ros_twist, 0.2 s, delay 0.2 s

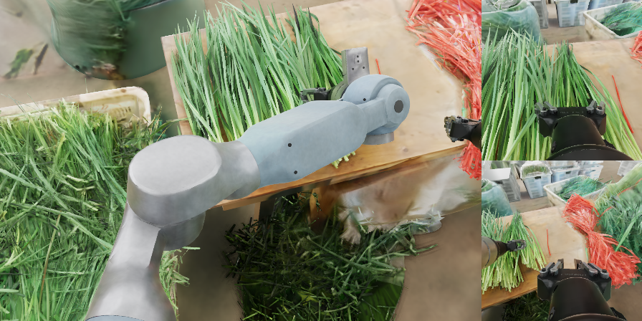R 614 -239 131, 65 0 -76, 0 -100 0, 27. L 727 -10 18, 59 16 -79, 26 -97 0, 83. Camera 171 106 820, 42 5 -91, 12 -99 0

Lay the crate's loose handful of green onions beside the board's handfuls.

right_twist: {linear: {x: 0.000, y: 0.000, z: 0.000}, angular: {x: 0.00, y: 0.00, z: 0.00}}
right_gripper: {position: 0.028}
left_twist: {linear: {x: 0.001, y: -0.005, z: 0.000}, angular: {x: 0.00, y: 0.00, z: 0.00}}
left_gripper: {position: 0.097}
